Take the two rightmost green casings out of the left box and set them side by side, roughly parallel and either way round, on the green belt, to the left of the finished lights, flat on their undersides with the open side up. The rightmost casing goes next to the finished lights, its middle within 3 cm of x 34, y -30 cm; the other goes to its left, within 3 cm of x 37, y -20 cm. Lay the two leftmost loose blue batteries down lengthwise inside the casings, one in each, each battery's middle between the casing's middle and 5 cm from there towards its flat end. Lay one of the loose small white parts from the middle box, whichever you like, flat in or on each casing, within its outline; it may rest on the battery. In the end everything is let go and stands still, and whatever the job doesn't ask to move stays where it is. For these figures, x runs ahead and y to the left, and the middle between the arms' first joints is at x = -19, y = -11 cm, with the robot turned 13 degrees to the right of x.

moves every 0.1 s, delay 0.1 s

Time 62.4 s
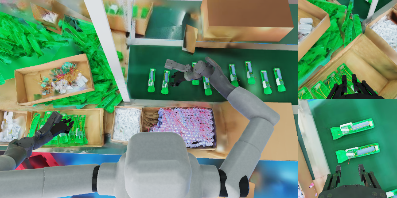C573 R526773363452586515530500595038e603693290 L395764303543569557579500439012e384645235

hold
hold
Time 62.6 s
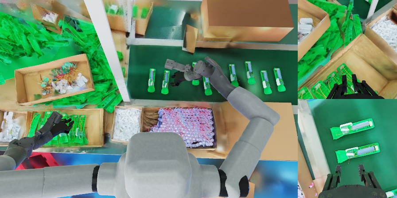C573 R526773363452586515530500595038e603693290 L395764303543569557579500439012e384645235

done
